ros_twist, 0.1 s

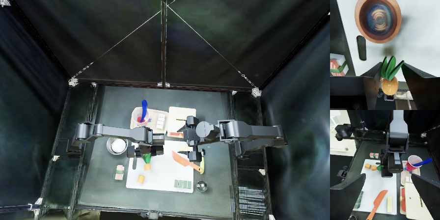R -18 -103 337, -2 76 -65, 100 5 2, 86. L -45 57 71, -32 -4 -95, 13 -99 0, 31. Camera -236 -38 1235, 37 0 -93, 3 -100 1

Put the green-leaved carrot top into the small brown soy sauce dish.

right_twist: {linear: {x: 0.000, y: 0.000, z: 0.000}, angular: {x: 0.00, y: 0.00, z: 0.00}}
right_gripper: {position: 0.086}
left_twist: {linear: {x: 0.045, y: 0.025, z: 0.049}, angular: {x: -0.47, y: -0.22, z: -0.47}}
left_gripper: {position: 0.000}
